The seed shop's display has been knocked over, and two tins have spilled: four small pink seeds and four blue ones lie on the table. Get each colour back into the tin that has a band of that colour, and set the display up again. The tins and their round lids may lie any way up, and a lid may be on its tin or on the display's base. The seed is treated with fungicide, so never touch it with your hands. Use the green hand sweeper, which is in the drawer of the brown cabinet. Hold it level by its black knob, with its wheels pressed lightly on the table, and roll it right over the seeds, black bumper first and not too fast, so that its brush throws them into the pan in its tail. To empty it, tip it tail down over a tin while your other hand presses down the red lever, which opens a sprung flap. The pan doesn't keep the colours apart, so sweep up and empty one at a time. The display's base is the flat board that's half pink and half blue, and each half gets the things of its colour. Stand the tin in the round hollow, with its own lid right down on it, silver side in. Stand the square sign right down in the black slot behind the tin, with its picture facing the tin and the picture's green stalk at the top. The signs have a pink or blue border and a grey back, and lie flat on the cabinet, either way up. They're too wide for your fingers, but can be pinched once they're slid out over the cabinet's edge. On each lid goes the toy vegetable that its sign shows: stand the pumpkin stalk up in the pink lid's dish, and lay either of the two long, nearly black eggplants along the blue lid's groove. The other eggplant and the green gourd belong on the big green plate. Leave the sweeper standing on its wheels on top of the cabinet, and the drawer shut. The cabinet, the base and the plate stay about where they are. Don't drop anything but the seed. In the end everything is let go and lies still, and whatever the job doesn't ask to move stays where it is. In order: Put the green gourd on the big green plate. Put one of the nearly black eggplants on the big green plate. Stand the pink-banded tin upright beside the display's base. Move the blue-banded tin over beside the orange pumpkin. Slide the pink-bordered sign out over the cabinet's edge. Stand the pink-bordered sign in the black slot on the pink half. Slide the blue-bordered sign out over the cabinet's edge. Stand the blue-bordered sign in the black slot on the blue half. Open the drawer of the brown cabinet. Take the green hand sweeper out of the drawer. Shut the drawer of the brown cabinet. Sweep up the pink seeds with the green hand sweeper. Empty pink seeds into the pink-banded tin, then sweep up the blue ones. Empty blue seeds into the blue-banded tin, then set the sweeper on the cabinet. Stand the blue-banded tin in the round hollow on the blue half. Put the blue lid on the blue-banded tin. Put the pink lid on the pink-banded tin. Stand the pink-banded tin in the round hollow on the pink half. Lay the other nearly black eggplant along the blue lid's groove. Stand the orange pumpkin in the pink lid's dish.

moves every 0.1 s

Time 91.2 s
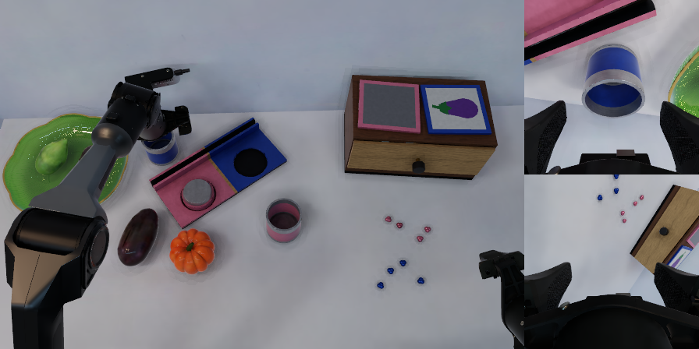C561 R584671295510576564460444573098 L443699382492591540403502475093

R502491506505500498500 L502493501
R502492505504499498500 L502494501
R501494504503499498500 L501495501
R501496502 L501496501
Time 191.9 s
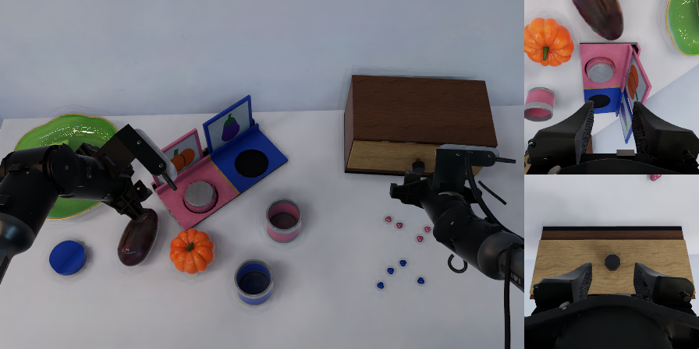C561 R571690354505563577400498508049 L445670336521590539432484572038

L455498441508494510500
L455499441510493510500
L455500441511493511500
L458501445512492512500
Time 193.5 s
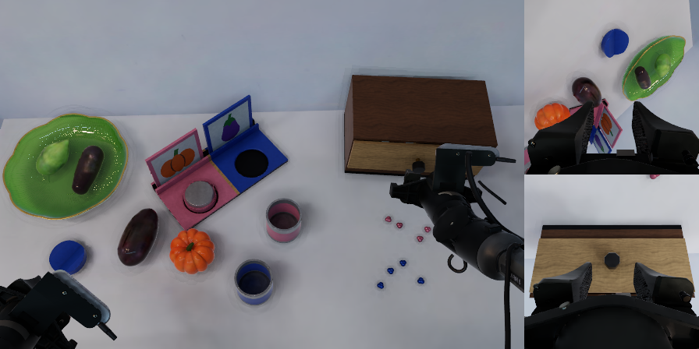C561 R571689354505563578400498507049 L419670296489577562430449550038

hold
hold
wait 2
R502504505
R502508511
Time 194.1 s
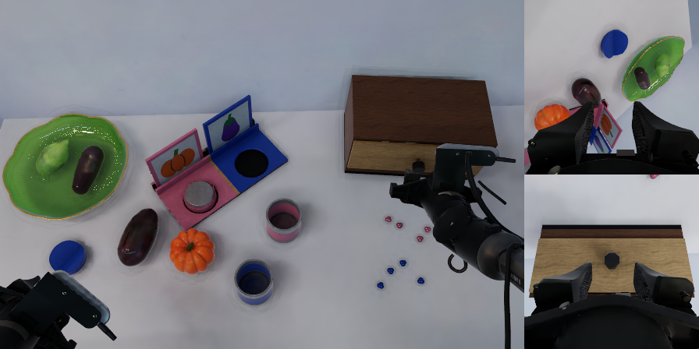C561 R571689354504563578400498507049 L419670296488577562430449550038

R503515519
R504519525
R505517523
R505514519
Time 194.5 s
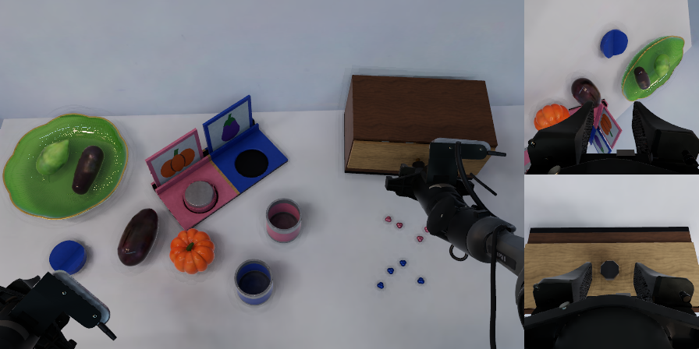C561 R571694360504563578400497507049 L419670296488577562430449550038

R504509512
R503505507
R503503504501500499460
R503502504501500499460
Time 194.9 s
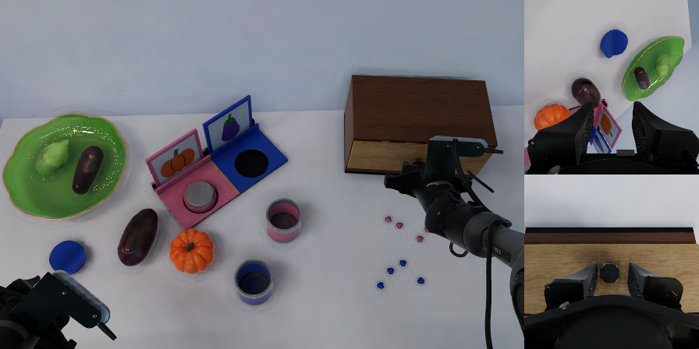C561 R571695362504562578400498507028 L419670296488577562430449550038

R503503503500500500472
R502504502500500500486
R501504502500500500486
R501503502500500500486
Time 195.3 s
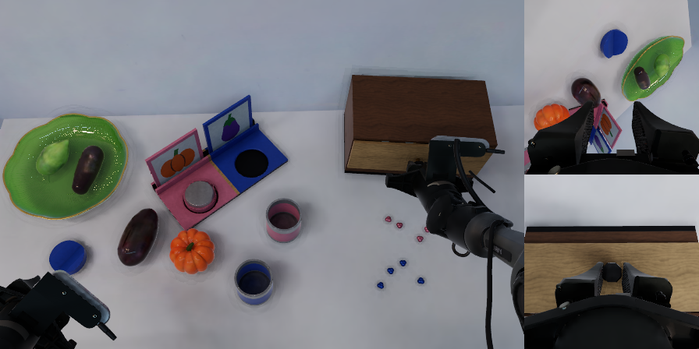C561 R571695362504562578400498507022 L419670296488577562430449550038

R501503502
R501503502
R501503502
R501503502
R501503502
R501503502
R501503502
R501503502
R501503502
R501503502
R501503502
R501503502
R501503502
R500503496
R498504489
R497504476
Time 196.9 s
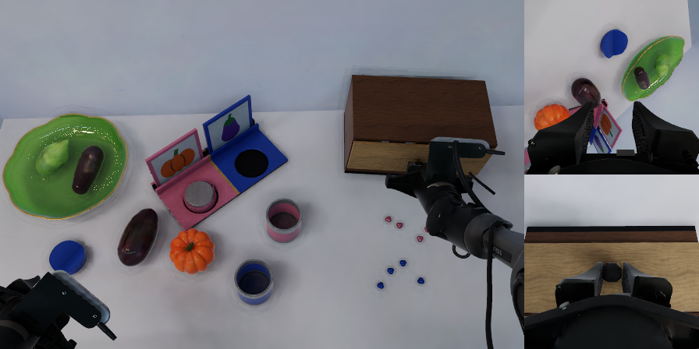C561 R571695361504561579400498507022 L419670296488577562430449550038

R496505464
R496505457
R496505456
R496505456
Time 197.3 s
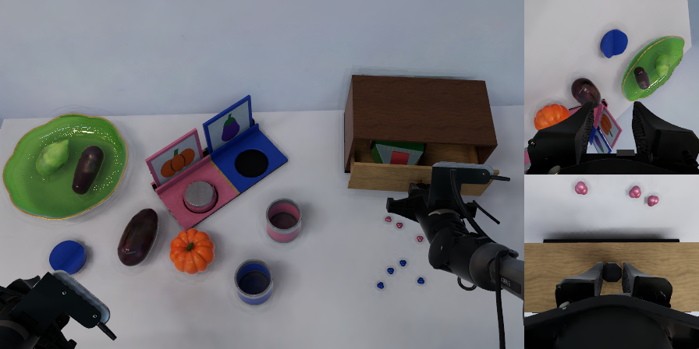C561 R570695349505561579400498507022 L419670296488577562430449550038

R495505456
R496505457
R496505457497500500490
R497505466
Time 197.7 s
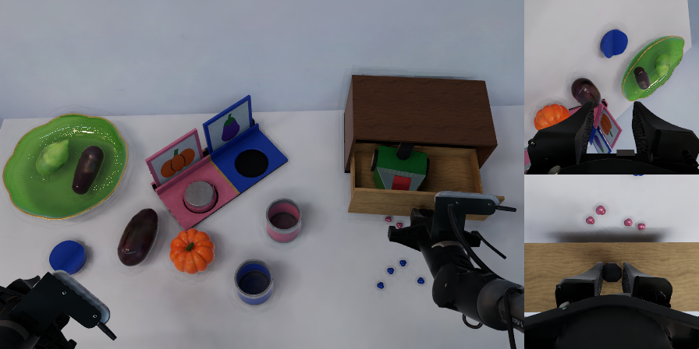C561 R569695336505561579400498507022 L419670296488577562430449550038

R498505474
R499505484
R500504489
R500504492498500500529
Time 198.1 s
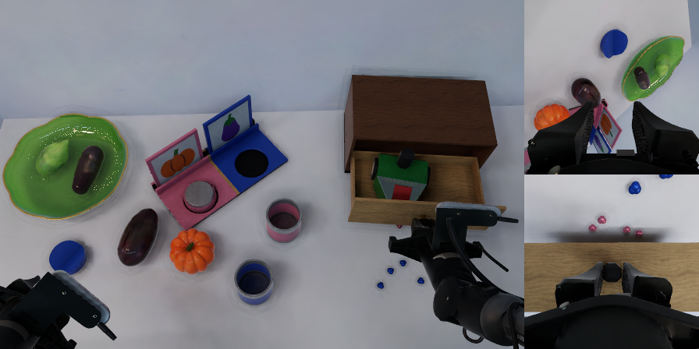C561 R569695333505561579400498507025 L419670296488577562430449550038

R500504493498500500529
R500504494498500500520
R500502495
R499501497
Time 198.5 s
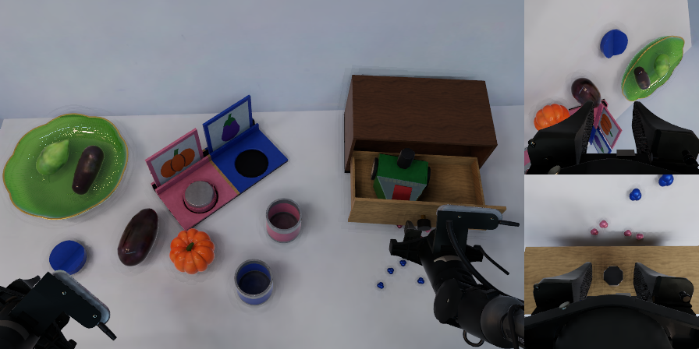C561 R570696332505562579400498508049 L419670296488577562430449550038

R499501498
R499502498
R499501499
hold
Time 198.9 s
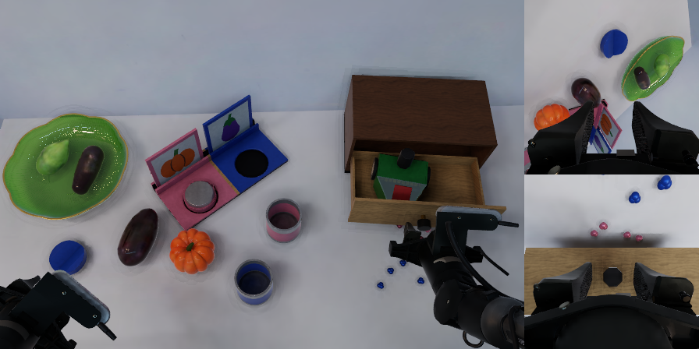C561 R569696331505562578400498508049 L419670296488577562430449550038

hold
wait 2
R501500504
R501500507
R501500509
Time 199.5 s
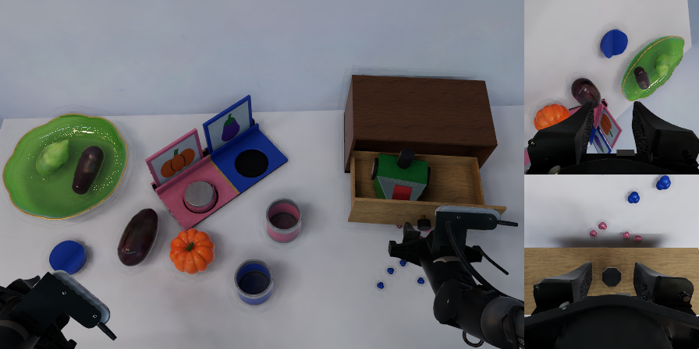C561 R569696332505562578400498507049 L419670296488577562430449550038

R502500511
R502502508500500501460
R502502505500500501460
R501502503500501501474
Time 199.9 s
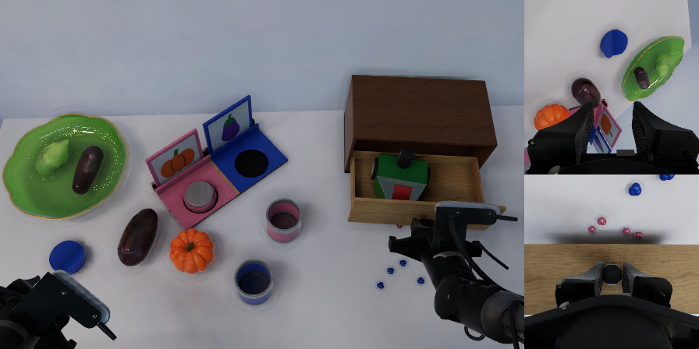C561 R569696333504562578400498506022 L419670296488577562430449550038

R501502503499501500488
R501502503499501500488
R501502503499500500487
R501502502
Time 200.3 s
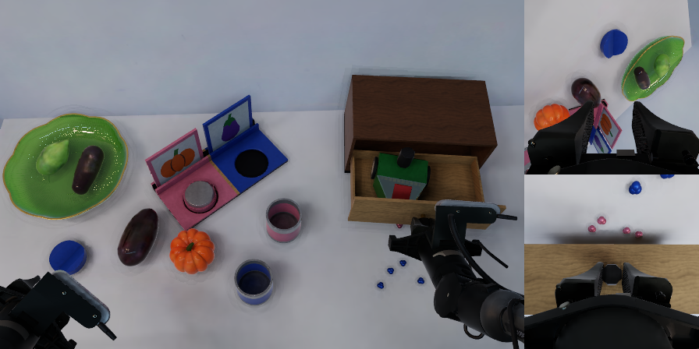C561 R569696334504562578400498507022 L419670296488577562430449550038

R501502501
R500502496
R499502492
R499502489
R499502486
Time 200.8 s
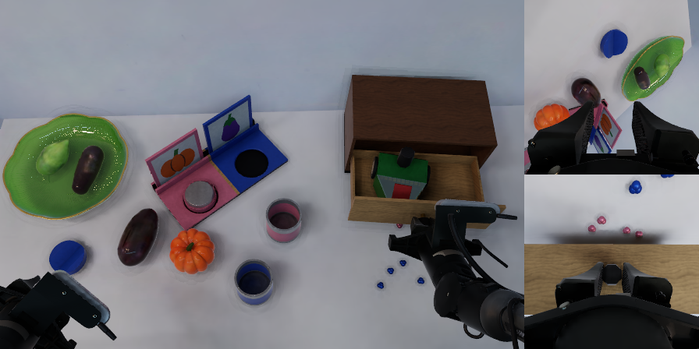C561 R569696333504562578400498507022 L419670296488577562430449550038

R499502487
R500502490
R500502492
R500502493
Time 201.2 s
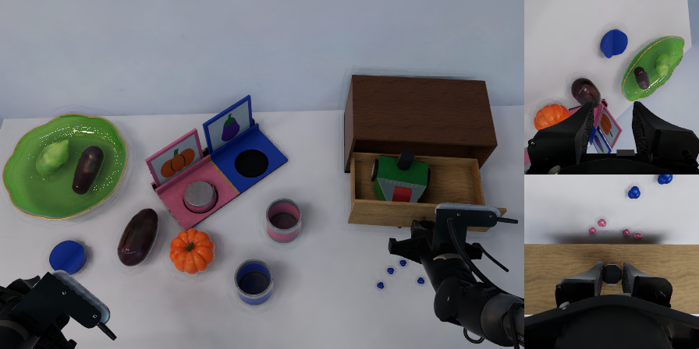C561 R569696332504562578400498507022 L419670296488577562430449550038

R500502493500500500528
R500502493500500500528
R500500495500501500520
R500495501
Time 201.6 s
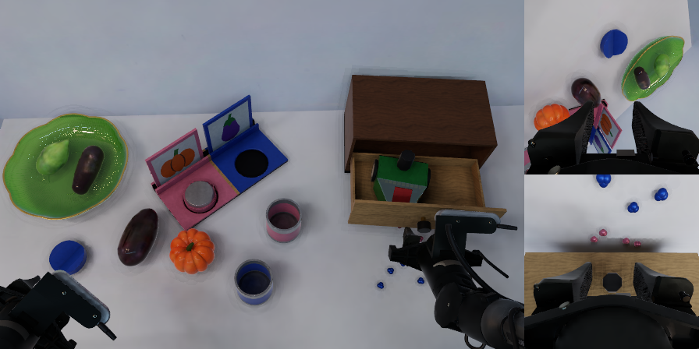C561 R569698330504564577400498507048 L419670296488577562430449550038

R500495503
R500496503
R499496503
R500497503
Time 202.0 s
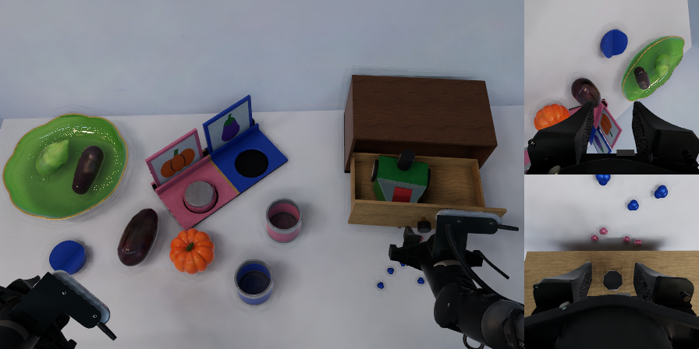C561 R569697330505563577400498508049 L419670296488577562430449550038

R500498503
R500498502
R500499502
hold
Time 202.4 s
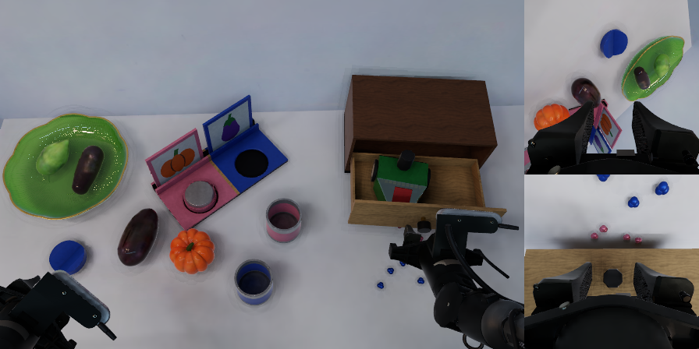C561 R569697330505563578400498508049 L419670296488577562430449550038

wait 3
R499496497
R499493495
R499486490
R498483484
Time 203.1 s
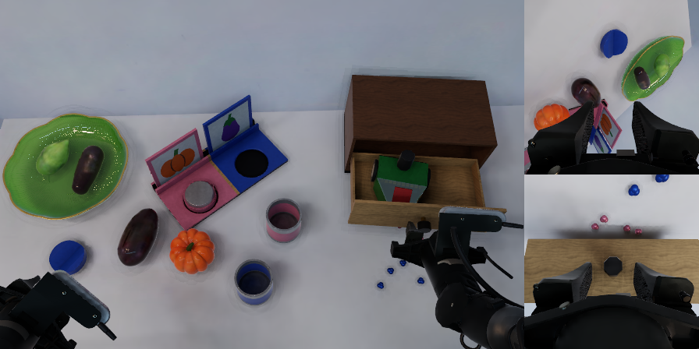C561 R569692330506560580400499508049 L419670296488577562430449550038

R496472487501493500500
R494463493505486499500
R492458505506483497500
R491456514506483495500
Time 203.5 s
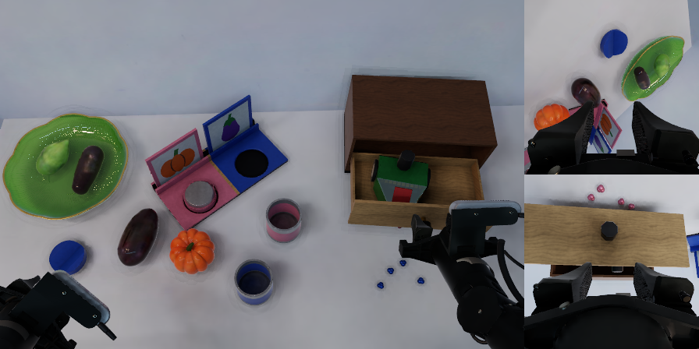C561 R568678330496554584400500495049 L419670296488577562430449550038

R492466525501487496500
R494477530496491498500
R496496542486496502500
R496512550478499504500
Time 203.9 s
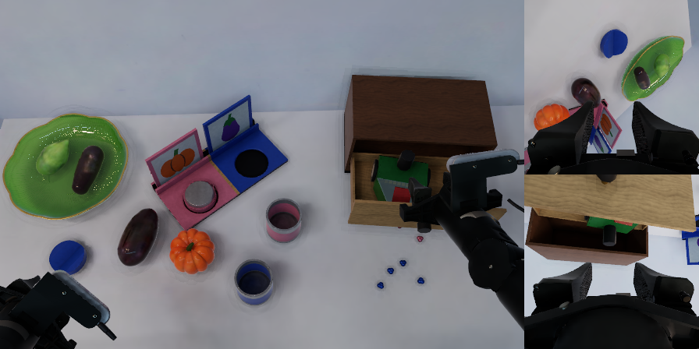C561 R565669343488556582401501485049 L419670296488577562430449550038

R497526552473505504500
R500533550470509502500
R503534537472511500500
R503531525475511499500
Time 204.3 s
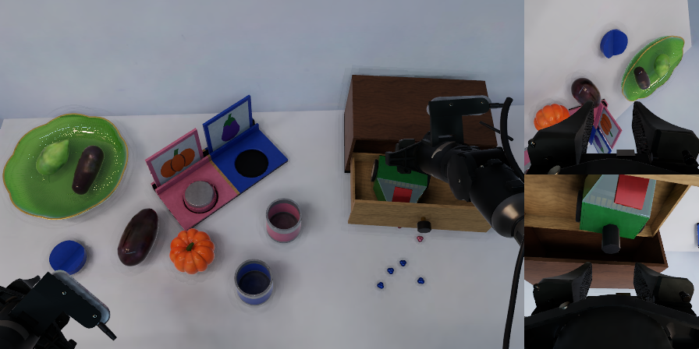C561 R564677361493577564400496494049 L419670296488577562430449550038

R502524511482509498500
R502518503486507498500
R502512498491505498500
R501508496494503499500
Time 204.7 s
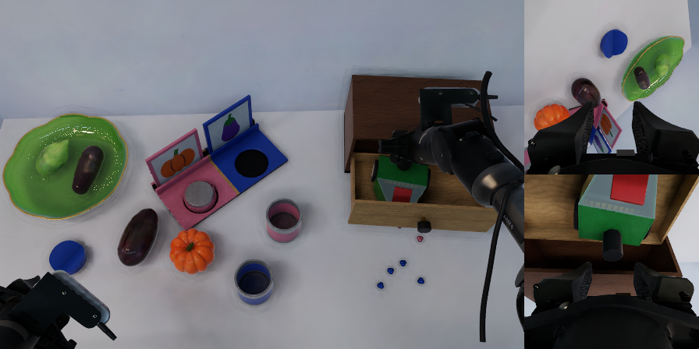C561 R564681364499584555400498501049 L419670296488577562430449550038

R501507495496501499500
R501506496497501500500
R501506496497500500500
R500506496497500500500
R500506496497500500500
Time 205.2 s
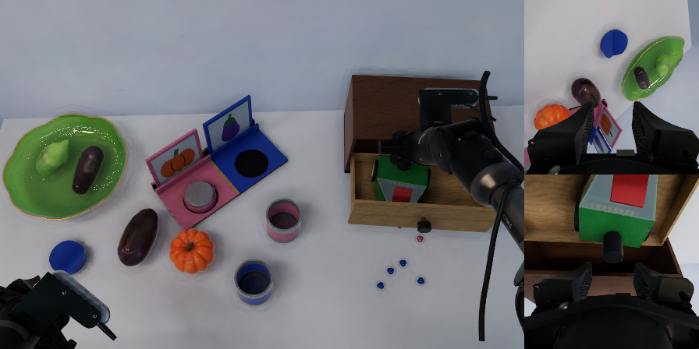C561 R564681364500584554400498502049 L419670296488577562430449550038

R500504497
R500503498
hold
hold
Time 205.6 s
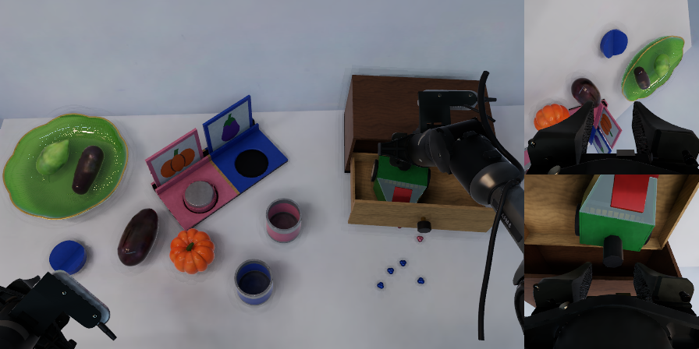C561 R564682363500585552400498502049 L419670296488577562430449550038

hold
R500504500
R500509500
R499516500
R499521501
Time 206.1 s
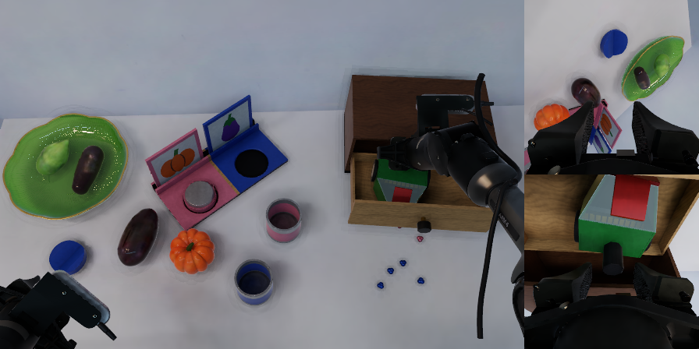C561 R564686362499586551400498502049 L419670296488577562430449550038

R499517502
R500512502
R500505503
R500502503
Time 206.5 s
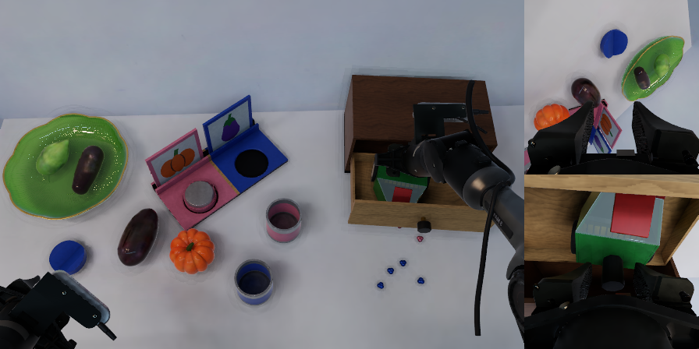C561 R564690362499586551400498502049 L419670296488577562430449550038

R500500503502500500460
R500500502502500500460
R500500502502500499474
R500500502502500500484
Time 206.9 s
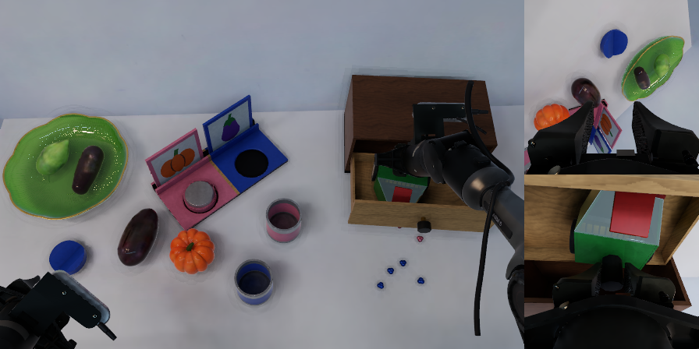C561 R564690363500586552400498502025 L419670296488577562430449550038

R500500501501500500484
R500500501501500500484
hold
hold
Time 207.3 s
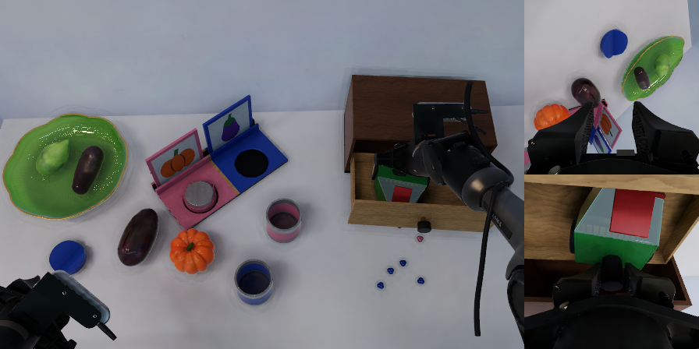C561 R564690363500585553400499501025 L419670296488577562430449550038

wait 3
R500498499
R500496499
R500492498500499500490
R501488498500497500490
R501484495500492500490
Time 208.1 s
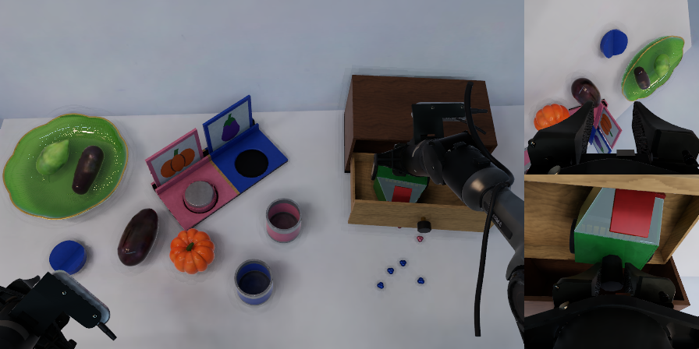C561 R564689363498585552400499499025 L419670296488577562430449550038

R500480493500488500490
R501477494501489500490
R501473497502491501490
R501470499503495501490
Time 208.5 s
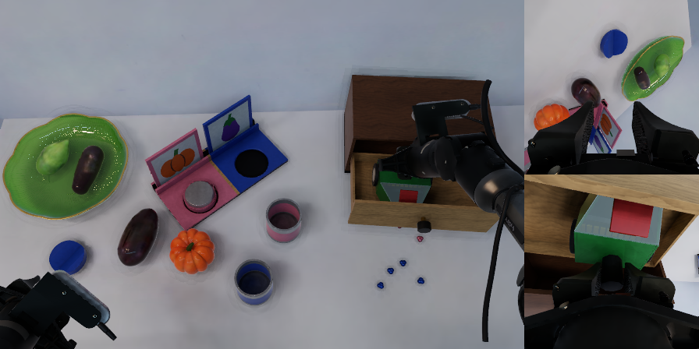C561 R563687360492586550401498488025 L419670296488577562430449550038

R502467501503497500490
R502463503503499501490
R502462503503499500490
R502462503503500500490
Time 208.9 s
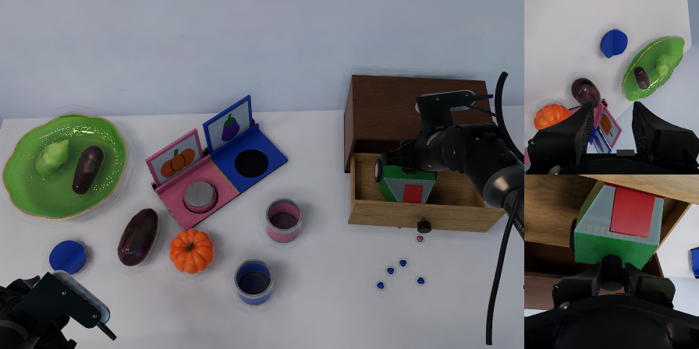C561 R563681360491587549401498486025 L419670296488577562430449550038

R502462503503500500490
R502462503503500501490
R503462502504500500490
R503457501504501500490
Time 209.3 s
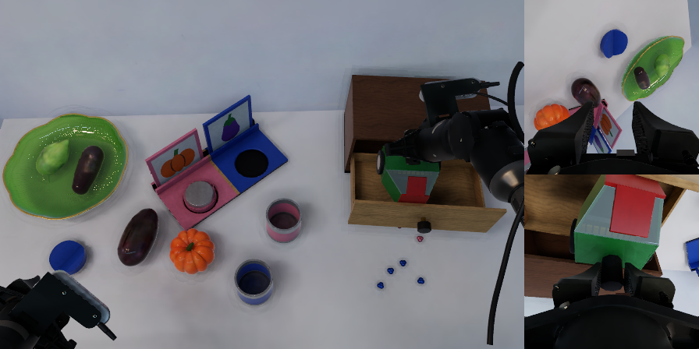C561 R563674360491587549401498486025 L419670296488577562430449550038

R503453501504501500490
R499452496503502501490
R494454491503504501490
R482460474500507502490
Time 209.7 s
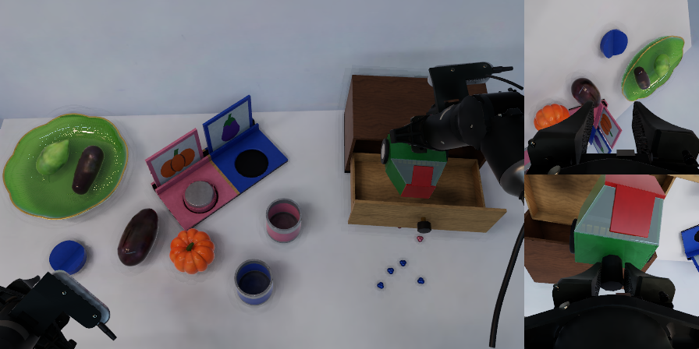C561 R563664358492587549401497489025 L419670296488577562430449550038

R471466460498509504490
R461474447495511505490
R457483439493511506490
R458495439492512504490
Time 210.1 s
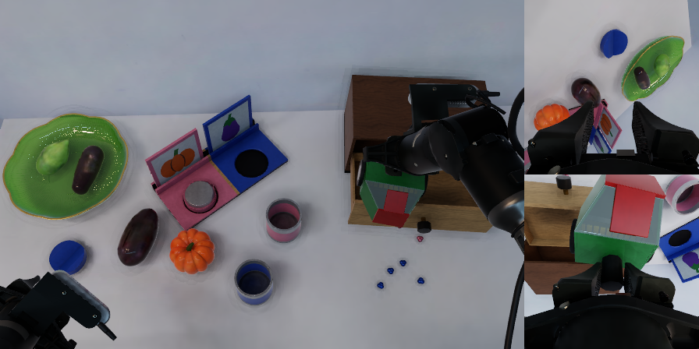C561 R549659341493590544400493500025 L419670296488577562430449550038

R461503443492512503490
R467516454494514501490
R472525462495516498490
R478539475499519495490
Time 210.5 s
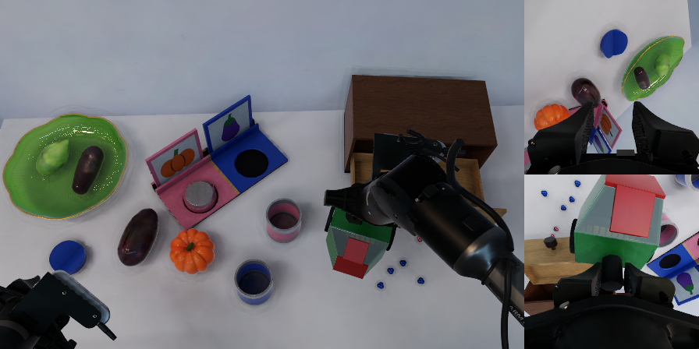C561 R538667324500593536401494515025 L419670296488577562430449550038

R482548485503521493490
R486552497508521493490
R489550505513519494490
R493537509514515497490
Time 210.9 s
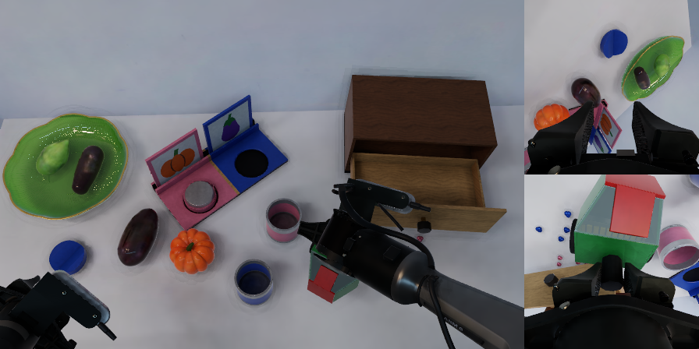C561 R533686320517590540407501536025 L419670296488577562430449550038

R495527511514511498490
R497516509510506499490
R499510507506503500490
R499503505503500500490
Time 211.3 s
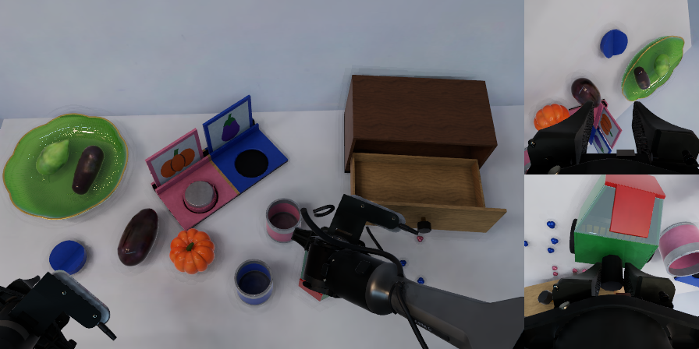C561 R532694322520586547410497543025 L419670296488577562430449550038

R500498504
R501496504
R501495504
R501495503
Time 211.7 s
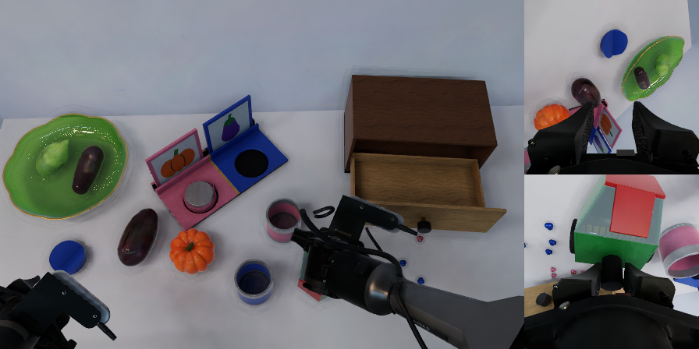C561 R532694322519586547410497543025 L419670296488577562430449550038

R501495503
R501495503
R501496502
R501496502
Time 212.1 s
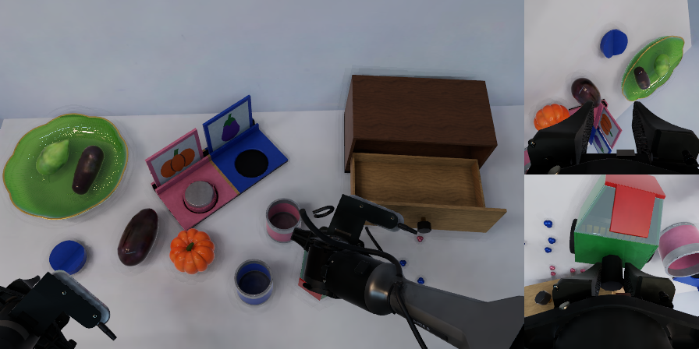C561 R532694322519586548409497542025 L419670296488577562430449550038

R501496501
R501497501
hold
hold
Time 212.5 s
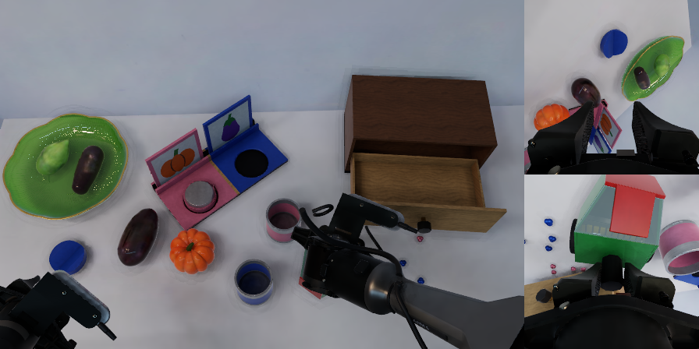C561 R532693322520585548410497543025 L419670296488577562430449550038

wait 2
R501504500499501500490
R502509501
R502512501498501500490
R503515502
R502515501
R501514501
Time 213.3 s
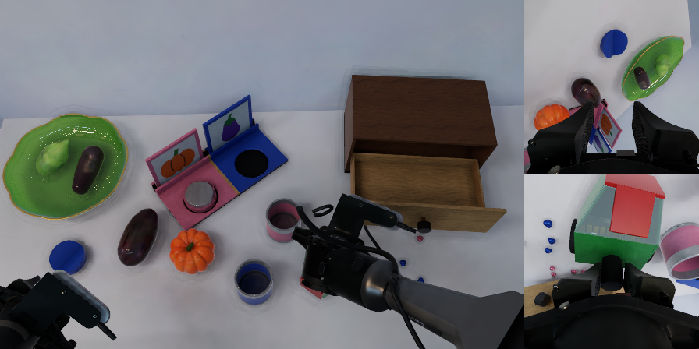C561 R532696323521586547410499543025 L419670296488577562430449550038

R501512500
R501509499
R501508499499501501534
R502507499499501501534
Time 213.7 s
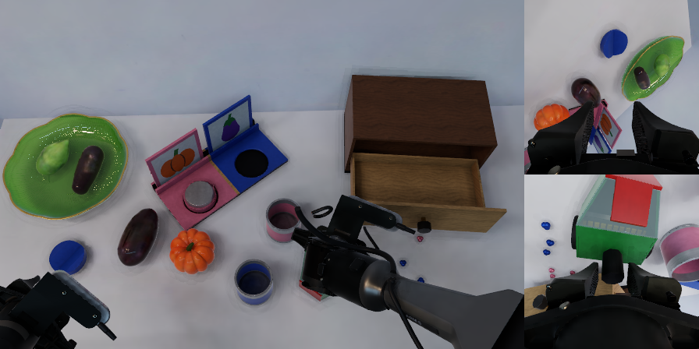C561 R532697323521586547410498543043 L419670296488577562430449550038

R501507499499501501524
R501507499499500501506
R502507498
R502506498
